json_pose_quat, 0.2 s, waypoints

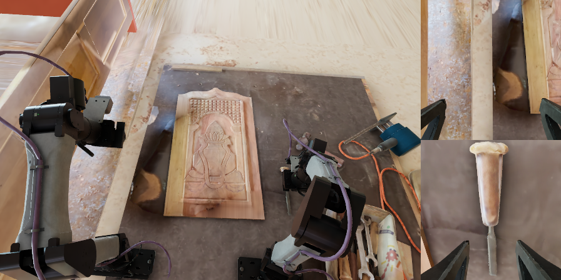R 280 -319 51, 13 2 -99, 2 -100 -2, 45. L 276 274 307, 47 0 -88, 0 -100 0, 90. Camera -90 -30 874, 55 2 -83, 7 -100 3
{"right": {"position": [0.280, -0.319, 0.051], "rotation": [0.011, -0.998, -0.010, -0.064], "gripper": 0.045}, "left": {"position": [0.276, 0.274, 0.307], "rotation": [0.000, 0.970, 0.002, 0.242], "gripper": 0.090}}

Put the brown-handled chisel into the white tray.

{"right": {"position": [0.302, -0.318, 0.064], "rotation": [0.000, -0.995, -0.012, -0.098], "gripper": 0.046}}
